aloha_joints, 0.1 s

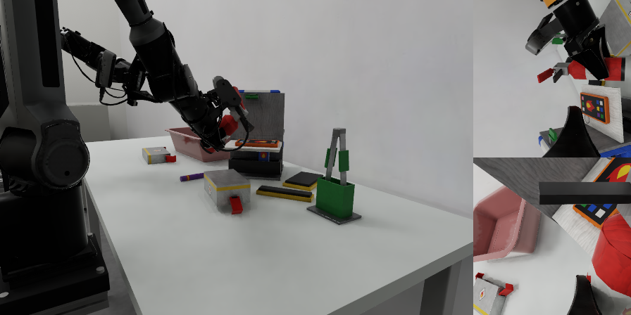R joints 24 96 -35 -26 -25 65, 351 -85 128, 66 53 -53, 9 -76 -64, 43. L joints -17 72 -36 85 -45 25, 267 61 237, 42 -84 -34, -18 29 -94, 54. Camera -6 -723 243, 53 82 -22, 84 -55 0
[-0.290, 1.255, -0.634, 1.484, -0.778, 0.434, 0.54, 0.412, 1.672, -0.616, -0.461, -0.444, 1.143, 0.43]

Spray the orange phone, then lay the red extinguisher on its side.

[-0.290, 1.242, -0.627, 1.488, -0.760, 0.446, 0.54, 0.351, 1.557, -0.604, -0.267, -0.154, 1.302, 0.00]
